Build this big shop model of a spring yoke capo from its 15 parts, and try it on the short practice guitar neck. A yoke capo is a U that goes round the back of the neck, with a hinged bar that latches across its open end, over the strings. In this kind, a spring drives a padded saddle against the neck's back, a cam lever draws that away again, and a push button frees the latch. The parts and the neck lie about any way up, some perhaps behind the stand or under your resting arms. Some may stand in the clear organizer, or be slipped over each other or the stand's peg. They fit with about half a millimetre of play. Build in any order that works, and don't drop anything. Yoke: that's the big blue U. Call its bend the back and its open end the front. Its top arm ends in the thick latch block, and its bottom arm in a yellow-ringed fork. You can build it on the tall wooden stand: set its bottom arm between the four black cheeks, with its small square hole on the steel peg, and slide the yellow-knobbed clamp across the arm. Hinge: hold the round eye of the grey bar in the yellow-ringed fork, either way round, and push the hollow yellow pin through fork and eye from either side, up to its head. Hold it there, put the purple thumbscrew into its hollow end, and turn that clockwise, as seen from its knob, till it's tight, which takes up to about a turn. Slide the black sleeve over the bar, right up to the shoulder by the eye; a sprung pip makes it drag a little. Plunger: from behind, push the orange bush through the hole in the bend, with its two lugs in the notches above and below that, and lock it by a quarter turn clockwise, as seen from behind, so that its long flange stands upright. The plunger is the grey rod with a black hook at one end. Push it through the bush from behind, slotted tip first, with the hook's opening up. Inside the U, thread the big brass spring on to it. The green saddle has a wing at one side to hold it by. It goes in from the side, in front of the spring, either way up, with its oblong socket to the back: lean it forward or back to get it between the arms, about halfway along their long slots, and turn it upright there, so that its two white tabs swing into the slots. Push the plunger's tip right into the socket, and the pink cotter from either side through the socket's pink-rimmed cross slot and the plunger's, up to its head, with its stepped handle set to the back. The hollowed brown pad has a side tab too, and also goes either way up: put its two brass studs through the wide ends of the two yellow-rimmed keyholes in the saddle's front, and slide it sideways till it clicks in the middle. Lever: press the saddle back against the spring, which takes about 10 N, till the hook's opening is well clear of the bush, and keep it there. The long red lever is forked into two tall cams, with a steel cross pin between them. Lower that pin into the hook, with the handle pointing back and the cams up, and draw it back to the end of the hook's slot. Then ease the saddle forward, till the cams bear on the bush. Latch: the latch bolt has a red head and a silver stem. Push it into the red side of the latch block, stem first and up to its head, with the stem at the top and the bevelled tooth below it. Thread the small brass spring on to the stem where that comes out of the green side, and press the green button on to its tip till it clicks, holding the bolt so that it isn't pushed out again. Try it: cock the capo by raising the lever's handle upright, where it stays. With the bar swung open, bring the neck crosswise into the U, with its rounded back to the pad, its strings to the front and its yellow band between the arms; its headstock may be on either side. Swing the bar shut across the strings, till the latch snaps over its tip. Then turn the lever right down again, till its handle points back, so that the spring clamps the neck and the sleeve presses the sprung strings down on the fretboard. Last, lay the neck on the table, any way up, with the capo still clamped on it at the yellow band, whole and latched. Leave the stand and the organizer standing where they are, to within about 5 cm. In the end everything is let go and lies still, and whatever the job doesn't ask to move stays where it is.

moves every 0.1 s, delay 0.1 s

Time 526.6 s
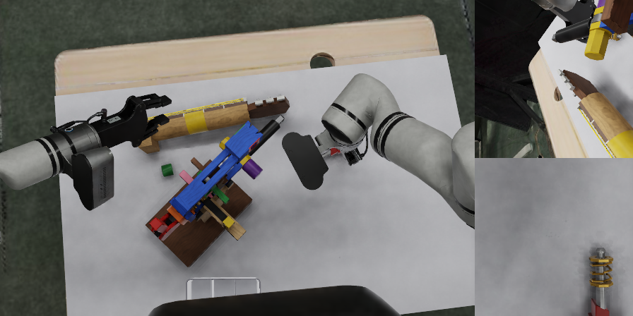C579 R555754305516598507452501588035e568635269 L473719314568554549483577439033e415630242

hold
hold
hold
hold
R500500500500500499465
R500500500500500499465
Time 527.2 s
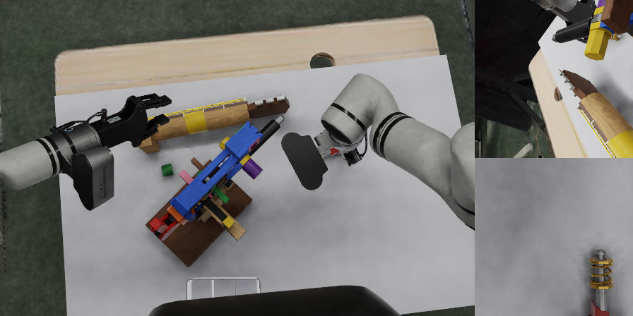C579 R555754305516598507452501588029e567635269 L473719314568554549483577439033e415630242

R500500499500500500479
R501500499500500500484
R502500500500500500484
R502500500500500499484
R501491500498500502490
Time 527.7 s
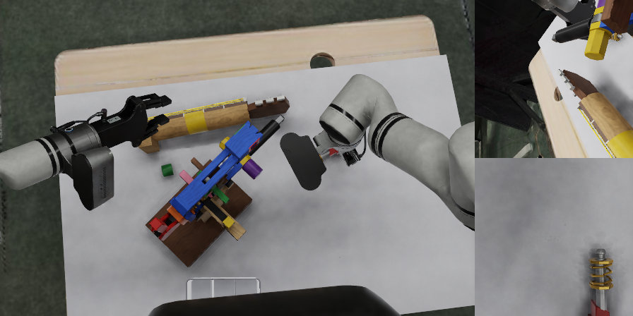C579 R554754305516598507452501588018e568635270 L473719314568554549483577439033e415630242

R501483499497500505490
R505476502495501510490
R506473502492502514490
R508483503495503508490
R506495501499502502490
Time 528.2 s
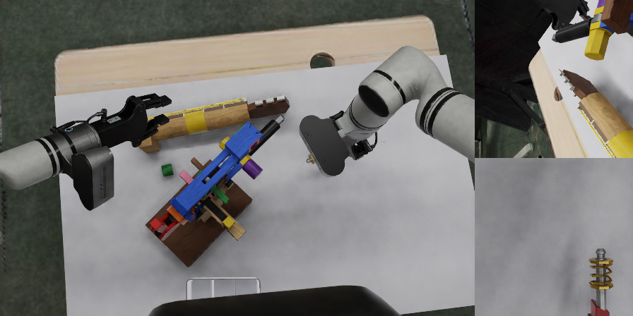C579 R553744305500600499452501588018e580630273 L473719314568554549483577439033e415630242

R500500498
hold
hold
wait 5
R507480498500506499490 L507482495501502502500
R513459497500512499490 L513463490501503504500
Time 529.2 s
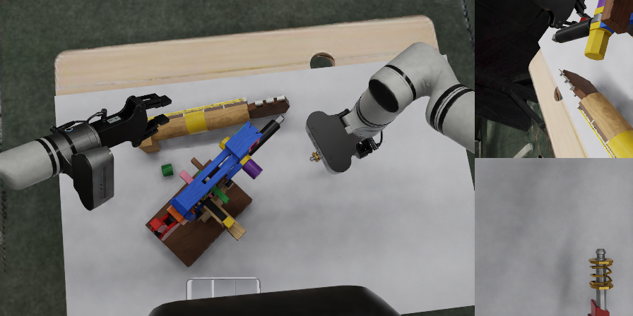C579 R554742304498600498454501589018e584628273 L475718313568554549482577440033e414628242

R518450499500514498490 L511455491501502505500
R515450499501516497490 L510457491502502506500
R506451497501516498490 L514457489502503506500
R502452496501516498490e515480501 L514458488502503507500
R498455495500516498490e509484501 L516458488502503507500
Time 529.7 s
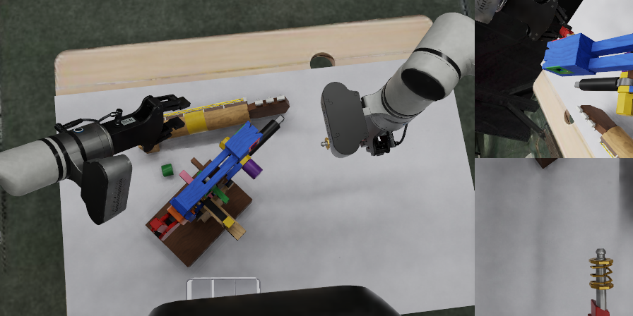C579 R557718302500600498482502598018e597614275 L484696306566559546472577442033e402609241

R496459494500516498490 L517459487502504507500
R490461493500516498490 L519459487502504507500
R486463493501516498490 L521461486502504507500
R482466492501516498490 L524463483502505508500
R480467492500516499490 L525465482503506509500
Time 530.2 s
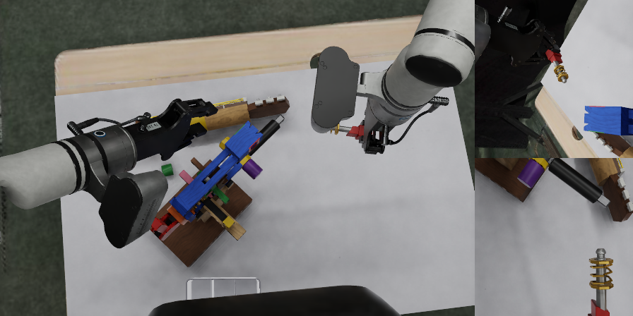C579 R552697298502600498515501599018e597605277 L495675297562566543458574447033e402590245

R477471491500515499490 L515480490502504506500
R476475491500514498490 L503494499
R482484493500508499490 L497501502e497504498
R480486494500508499490 Le496507497
R475484491500513499490
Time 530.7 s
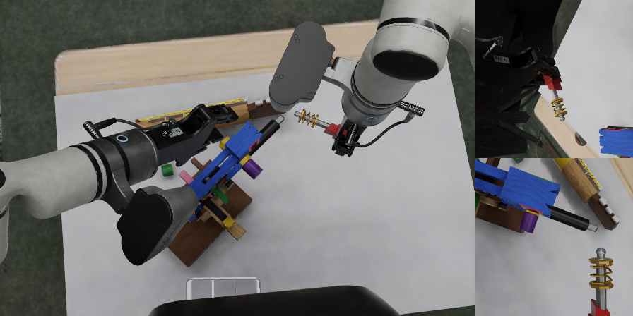C579 R541684294504600498540501592018e588600282 L500668294559569541451572451033e407581248

R475486492501509500490e478500505
R476489492500508499490e475502505
R473491492500511498490
R471491492500509499490
R485495494500504500490
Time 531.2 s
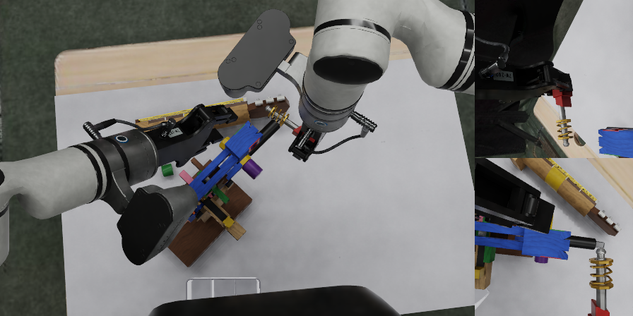C579 R528678290504600498559499581018e576599284 L500668294559569541451572450033e406582248

R487498496500503500490
R486499496500505499490 Le497506498
R484499495500504499490 Le496507497
R488499496500503499490
R491499497500503499490
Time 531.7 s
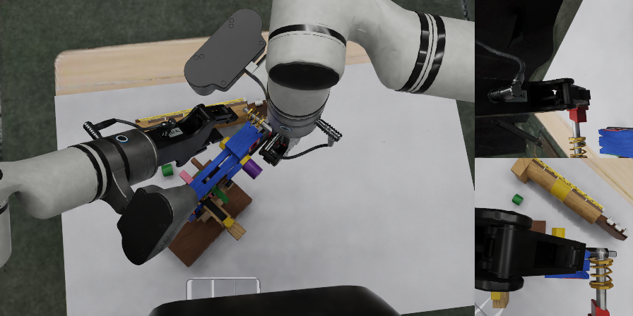C579 R520677288504600497565499576018e568598285 L500668294559569541451572450033e405584248

R493500497
R494500497500501500490
R495500498500502500490
R495500499
R494499498500502499490
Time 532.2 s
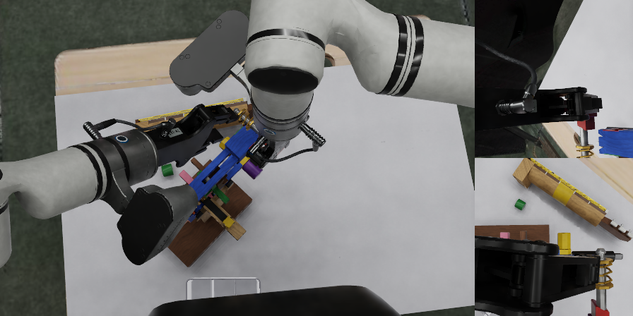C579 R517676287505600497568499574018e564598285 L500668294559569541451572450033e405584248

R495499498
R498500499
hold
hold
hold
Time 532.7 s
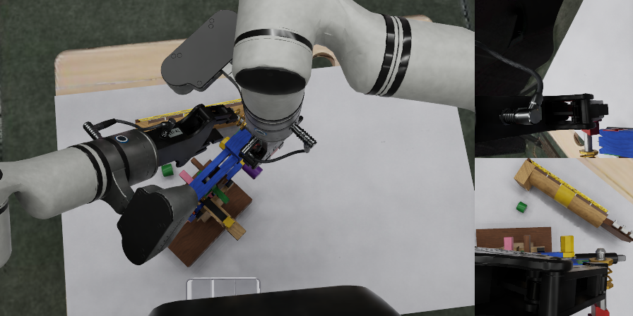C579 R515676287505600497569499572018e562597285 L500668294559569541451572450033e405585248

L504506504
L508511508500498500500
L508510506
L507508504
L505507504
L505506503
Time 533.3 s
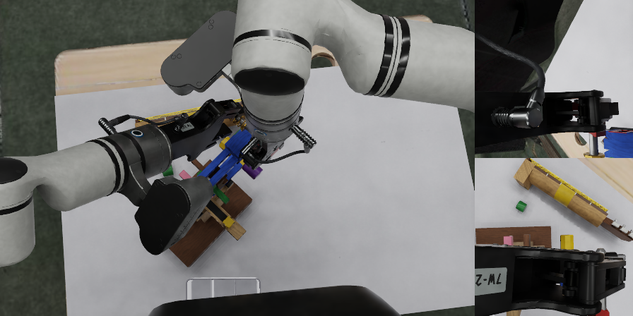C579 R515676287505600497569499573018e562597284 L503672297559569542452572449033e407590251

L503504501
L503503501
L503504502
L503504503
L504504502
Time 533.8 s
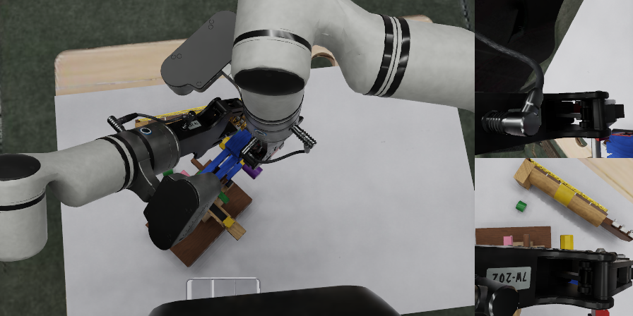C579 R515676287505600497569498573018e562597284 L504675298558569542453572449033e409593252

L504503501
L502501501
hold
hold
hold
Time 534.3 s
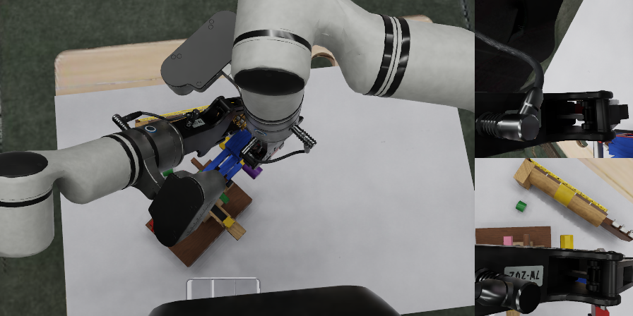C579 R515676287505600497569498572018e562597284 L505676299558569542452572449033e410594253

hold
L500500500500500501467
L500500500500500501468
L500500499499500500481
L500501499499500500483
L499500500500500500483
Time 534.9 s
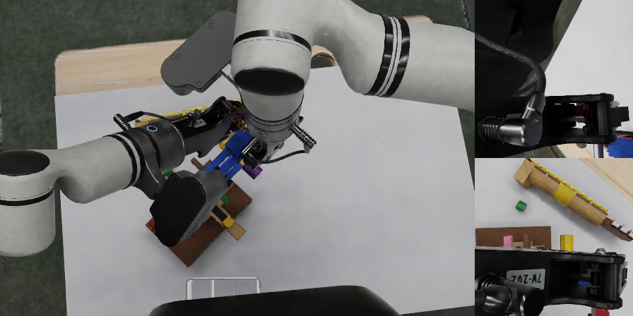C579 R515676287505600497569498573018e562597284 L506676299558570542452571449018e410593254

L499500500500500500483
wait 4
R501500498 L498500502
R503500496 L496500504
R503500497 L497500503
R503500497 L498500503
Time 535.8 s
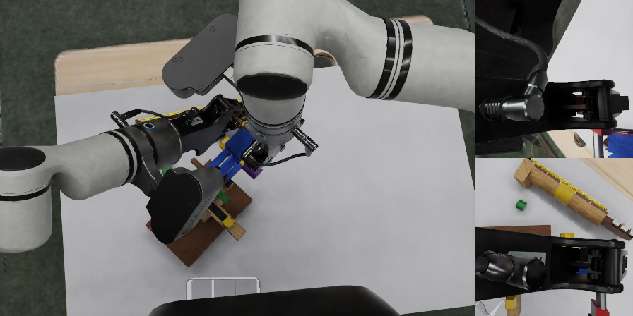C579 R516676286505600497569498572018e562597285 L505676299558570542452571448018e410592254

R504500496 L497500504
R503500497 L497500503
R503500497 L497500503e497503497
R504499496 L497500503e497502497
R503499497 L497500502
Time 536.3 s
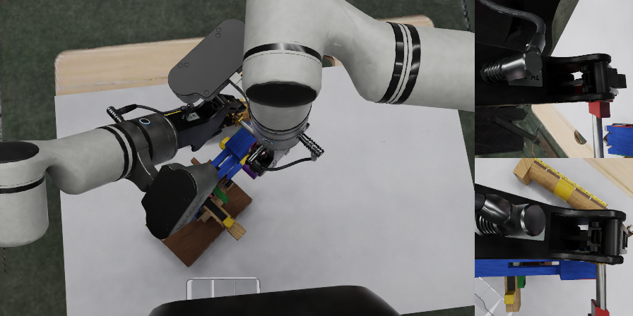C579 R517676285506600497569498572018e564598285 L503676301558570542451571449018e409592253

R503500497 L498499502
R504500495 L496500504
R504500496 L496500505
hold
hold
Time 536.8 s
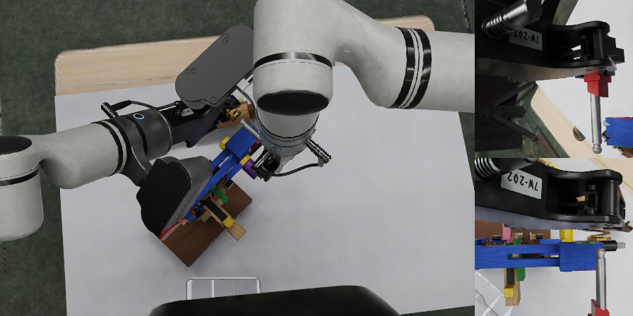C579 R519676283506600497569498572018e566598285 L502676302558570542452571448018e409591253

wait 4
R508506490 L493507506
R516511482499500501490 L487513510
R513510487 L489511507
R508512494 L493510504501500499490
R505515494 L493512505
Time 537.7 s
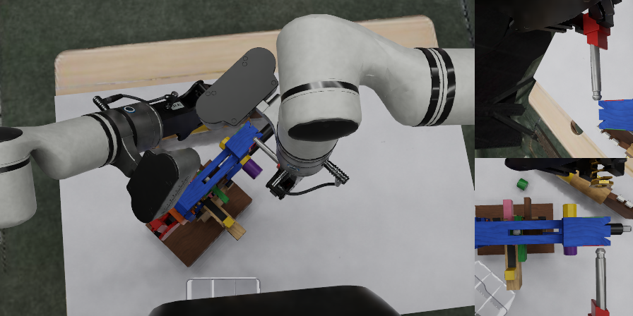C579 R523680278505600496569500572018e571601285 L498679305558569542452571449018e409591253

R506515493 L493514504
R502509496 L498508502
R500508500 L500508500
R498509501 L500509499
R498509501 L500510499
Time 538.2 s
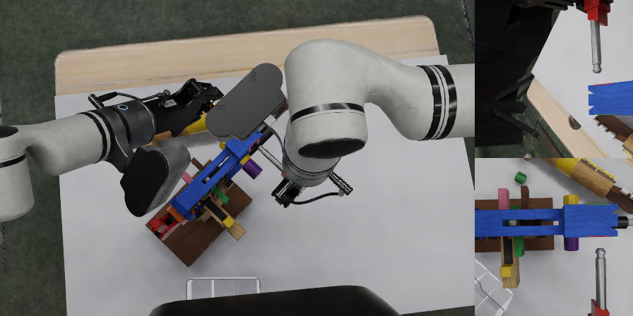C579 R525685276505600496569499572018e573604284 L496684308558569543452572450018e409595252

R498507501 L500508499
R498507501 L500507499
R498507501 L500507499
R498507500 L500507499
R499505500 L501506499
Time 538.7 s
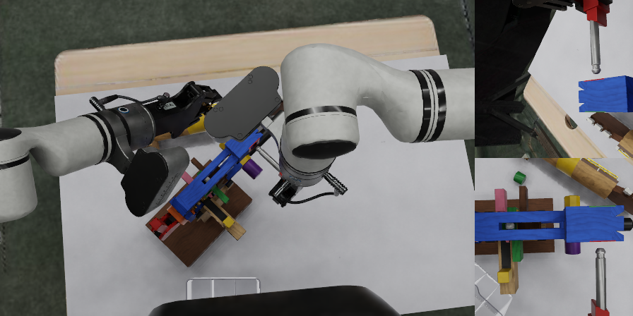C579 R525689277505600496569499572018e572606284 L495688308558569543452572450018e409597252

R499503500 L501504499
L501502498
L501501498
hold
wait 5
R499500501
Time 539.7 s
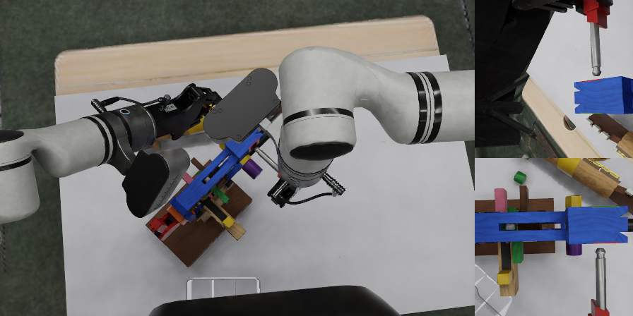C579 R524690277505600496569500572018e572607284 L495689308559569543452572450018e409599252

R497500502499501501490
R496500503
R496500502
R497499502
R496499502
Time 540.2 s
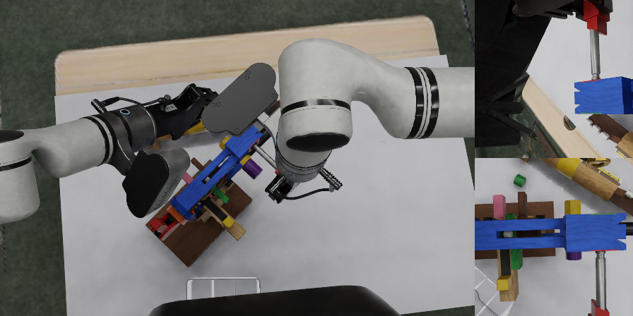C579 R523690278504600495570500572018e572607284 L495689308559569543452572450018e409599252

R497499501
hold
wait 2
R498499501
R496499503
R496500504
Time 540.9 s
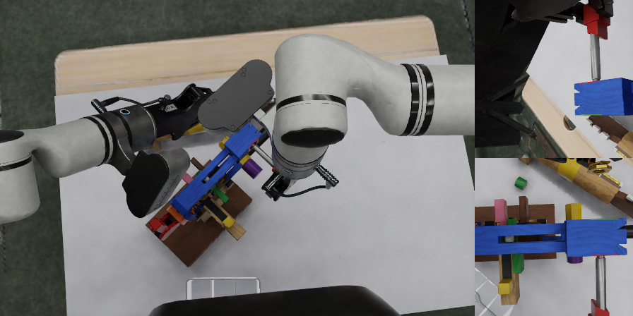C579 R522690279504600495570501572018e571607284 L495689308559569543452572450018e409599252

R496500504
R495500504
R496499502
R497499502
R496500503
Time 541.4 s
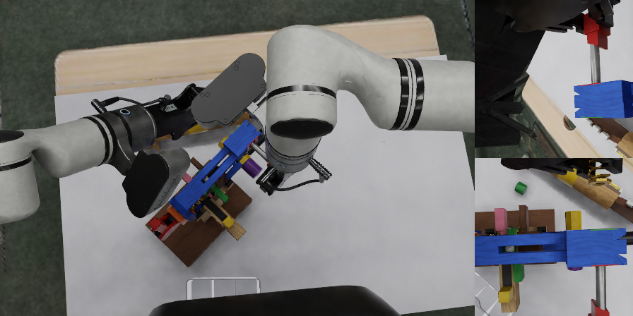C579 R520690281504600495570501572018e569607284 L495689308559569543452572450018e409599252

R495500504
R495500504
R496500504
R495500504
R495499504
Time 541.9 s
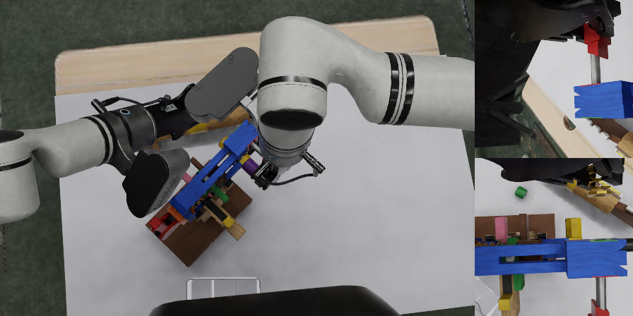C579 R519690282504600495570501572018e567606284 L495689308559569543452572450018e409599252

R495499503
R495500504
R494500505
R495499504
R495499503
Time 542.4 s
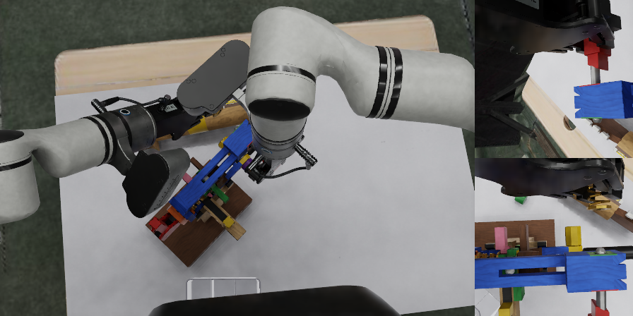C579 R517690284504600495570501572018e565606284 L495689308559569543452572450018e409599252

R494500504
R495500503
R496499503
R495499503
R494500504
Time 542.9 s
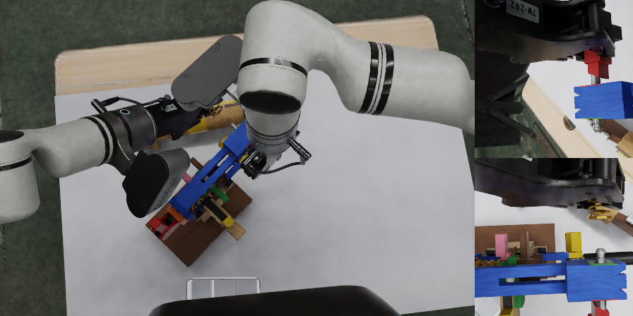C579 R515690286504600495570501572018e563606284 L495689308559569543452572450018e409599252

R494500505
R494499504
R495499503
R494499504
R493500505
